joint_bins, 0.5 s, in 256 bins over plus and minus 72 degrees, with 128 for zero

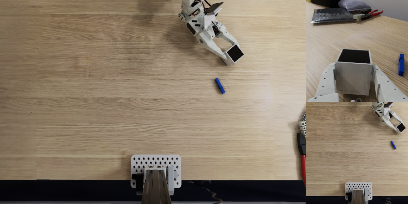R joints -42 47 46 -85 92, 205 194 38, 73 67 -15, 67 -74 -1, 37. Camera 462 4 648, -18 -2 -98, -4 100 -1

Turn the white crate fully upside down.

128 145 117 113 128 55
